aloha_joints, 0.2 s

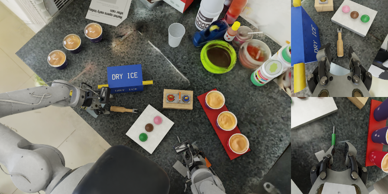R joints 29 -26 -53 -135 -24 18 27, 339 -141 62, 45 42 -79, 84 -50 21, 30. L joints -26 3 59 -114 43 -26 9, 313 254 60, 39 -72 -57, -88 -47 0, 50. Camera 182 -13 1174, 22 15 -97, 56 -83 0
[-0.459, 0.047, 1.034, -1.993, 0.754, -0.454, 0.163, 0.41, 0.500, -0.452, -0.924, -2.348, -0.421, 0.314, 0.474, 0.25]

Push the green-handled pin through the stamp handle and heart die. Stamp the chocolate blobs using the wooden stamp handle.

[-0.459, 0.047, 1.034, -1.993, 0.754, -0.454, 0.163, 0.41, 0.462, -0.434, -0.940, -2.361, -0.459, 0.351, 0.416, 0.24]
